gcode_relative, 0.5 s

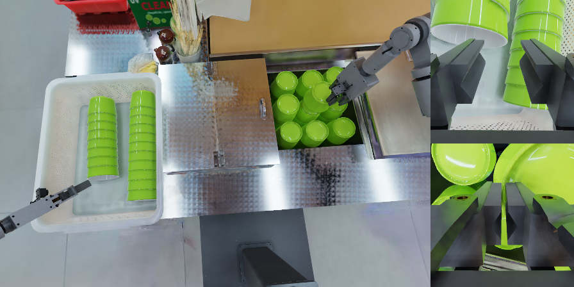R 591 -269 137, 1 1 -100, 95 32 1, 3. L 336 623 164, 49 -50 -71, 14 -76 63, 30. Camera 245 192 950, 25 -2 -97, -7 -100 0

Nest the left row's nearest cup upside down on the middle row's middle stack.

T1 G91 G1 X-1.6 Y-0.1 Z-46.5 A-0.6 B-0.2 C-0.5 S0.0
T2 G91 G1 X18.5 Y-45.1 Z-56.7 A0.0 B0.0 C0.0 S29.8
